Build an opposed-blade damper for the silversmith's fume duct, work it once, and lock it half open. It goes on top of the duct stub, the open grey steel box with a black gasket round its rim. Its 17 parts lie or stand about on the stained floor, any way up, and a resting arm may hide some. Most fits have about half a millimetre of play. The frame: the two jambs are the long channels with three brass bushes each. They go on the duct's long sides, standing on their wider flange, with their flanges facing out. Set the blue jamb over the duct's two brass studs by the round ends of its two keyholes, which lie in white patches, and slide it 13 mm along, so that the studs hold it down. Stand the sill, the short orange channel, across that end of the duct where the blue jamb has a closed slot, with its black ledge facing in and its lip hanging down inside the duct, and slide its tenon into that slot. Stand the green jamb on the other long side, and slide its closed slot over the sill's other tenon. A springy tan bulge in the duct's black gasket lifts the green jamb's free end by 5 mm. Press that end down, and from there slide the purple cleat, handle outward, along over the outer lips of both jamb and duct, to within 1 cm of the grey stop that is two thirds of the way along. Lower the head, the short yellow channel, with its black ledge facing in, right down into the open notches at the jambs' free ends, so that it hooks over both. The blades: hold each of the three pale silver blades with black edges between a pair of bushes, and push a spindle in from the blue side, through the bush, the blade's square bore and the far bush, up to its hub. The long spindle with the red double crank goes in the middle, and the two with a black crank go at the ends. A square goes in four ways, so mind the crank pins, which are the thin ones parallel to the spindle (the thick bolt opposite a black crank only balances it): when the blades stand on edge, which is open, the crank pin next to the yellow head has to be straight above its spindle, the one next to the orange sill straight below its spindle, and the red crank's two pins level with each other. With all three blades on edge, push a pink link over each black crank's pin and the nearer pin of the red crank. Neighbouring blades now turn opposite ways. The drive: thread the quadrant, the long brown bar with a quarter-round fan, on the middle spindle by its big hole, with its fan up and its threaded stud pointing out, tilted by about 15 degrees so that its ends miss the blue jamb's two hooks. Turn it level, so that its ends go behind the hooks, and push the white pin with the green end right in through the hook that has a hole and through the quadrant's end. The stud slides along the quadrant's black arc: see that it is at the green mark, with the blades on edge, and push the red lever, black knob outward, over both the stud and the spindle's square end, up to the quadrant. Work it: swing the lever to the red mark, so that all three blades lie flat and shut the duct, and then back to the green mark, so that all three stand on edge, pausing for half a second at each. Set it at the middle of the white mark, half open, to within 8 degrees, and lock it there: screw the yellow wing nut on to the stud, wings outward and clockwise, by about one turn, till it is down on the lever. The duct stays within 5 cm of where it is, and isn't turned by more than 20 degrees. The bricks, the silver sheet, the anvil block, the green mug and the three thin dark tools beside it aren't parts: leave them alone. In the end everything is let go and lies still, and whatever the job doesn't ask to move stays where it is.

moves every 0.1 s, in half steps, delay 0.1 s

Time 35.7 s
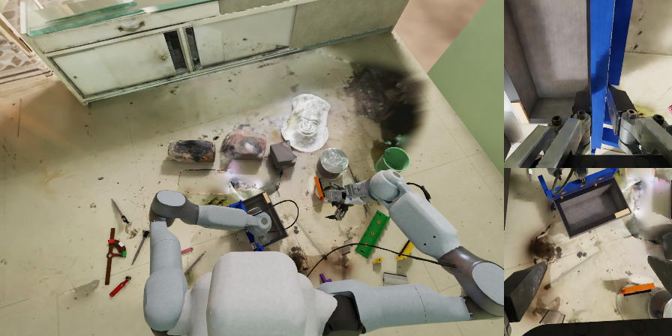C565 R581770332455589506495491599101e647673249 L510842328491598520408500460016e434731317

L506502502
L506502502
L506502500
L500500500
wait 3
L504498502500500500490
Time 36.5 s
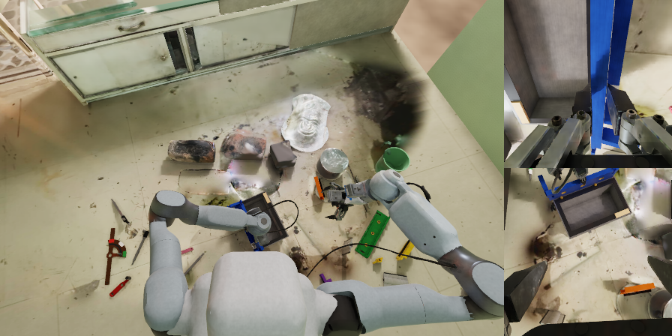C565 R581770332455589506495491599101e647673249 L510842328491598520408500460016e434731317

L506498502
L504500504
L504502506
L501500512
L497500518
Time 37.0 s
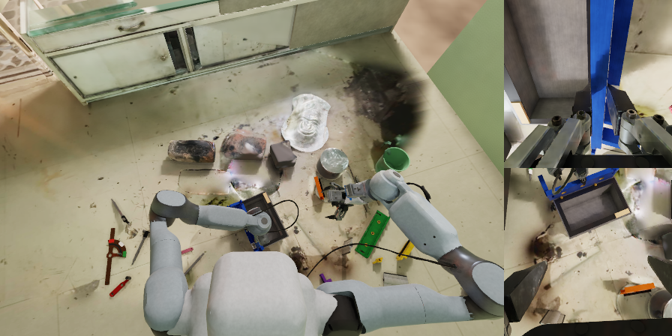C565 R581770332455589506495491599101e647673249 L510842329491598519408499461016e434731317

L494500525
L490498529
L490498529
L492498523
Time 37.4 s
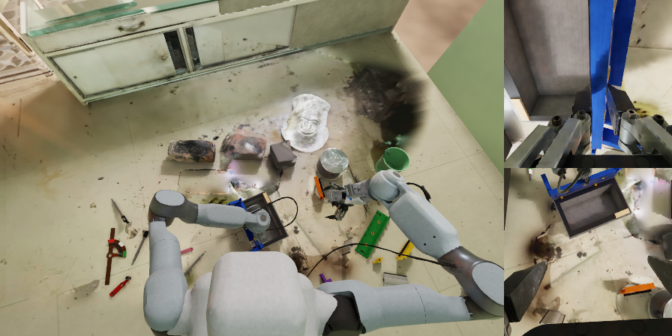C565 R581770332455589506495491599101e647673249 L509842332492598520408500461016e434730318

L493498517
L498498506
L502498498
L505498492
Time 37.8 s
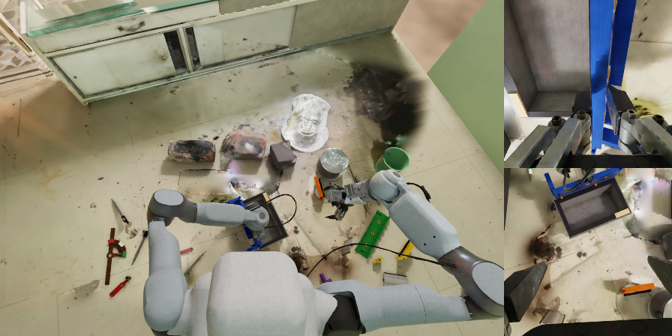C565 R581770332455589506495491599101e647673249 L508842334492598520408500460015e433730318

L507498487
L505498488
L504498494
hold
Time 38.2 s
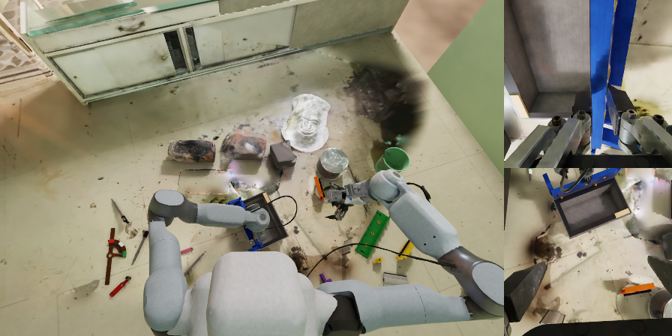C565 R581770332455589506495491599101e647673249 L509841332492598520408500460015e433730318

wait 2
L502494498
L500488498
L500484498
L500482500
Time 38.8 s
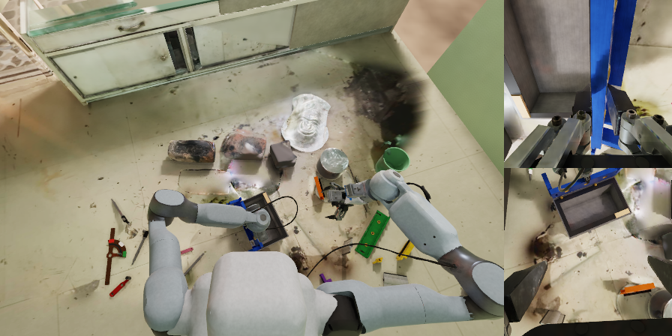C565 R581770332455589506495491599101e647673249 L510840332492598520408500461015e433729318

L496488500
L500488498503498492490
L502488494507498481490
L501492492505500486490
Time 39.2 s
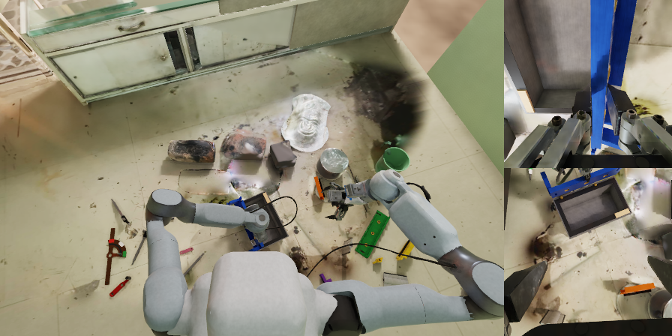C565 R581770332455589506495491599101e647673249 L510837332498597523408507460015e429729317

L503496488507500483490
L511496491512500475490
L503498484510498471490e423530444
L506496479510500471490e425536436
